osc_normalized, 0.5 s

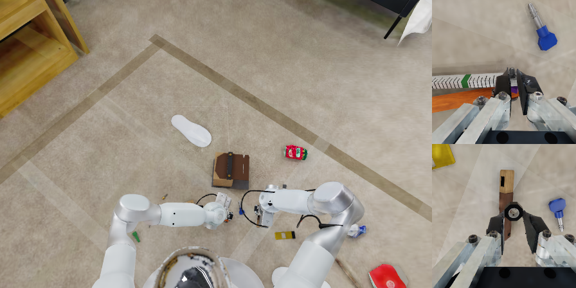R 373 -279 82, 0 1 -100, 17 99 1, 21. L 386 -118 51, 19 -24 -95, -35 -92 16, 9. Camera 80 -30 1531, 43 -2 -90, -1 -100 2

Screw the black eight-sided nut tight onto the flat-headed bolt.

[0.000, 0.000, 0.000, 0.000, 0.000, 0.000, 1.00, -0.081, 0.010, 0.015, 0.057, -0.211, -0.035, 0.84]
